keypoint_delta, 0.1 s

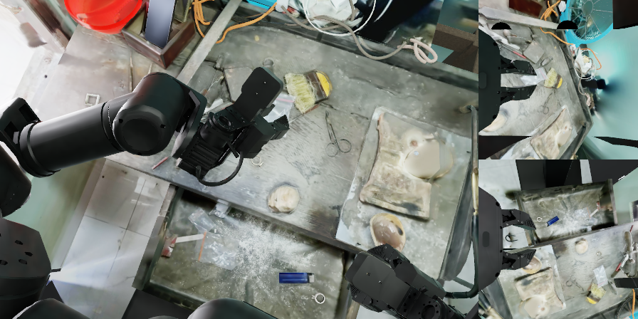R 238 751 -36, -13 97 21, 56 -10 82, 57. L 69 726 259, 40 80 46, 72 3 -69, 26. Camera 828, 0 97 23, 100 0 0

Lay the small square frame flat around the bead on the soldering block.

R490499496512500495493503487 L472501501501497505489498508
